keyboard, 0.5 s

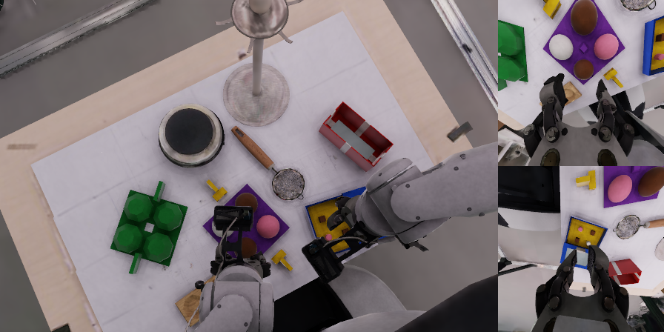R 176 900 46, -17 98 -12, -57 0 82, 19. L -13 952 -7, 1 95 30, 100 0 -1, 56. Camera 1024, 0 98 18, 100 0 0

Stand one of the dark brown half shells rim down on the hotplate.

L> d3 f11 w2
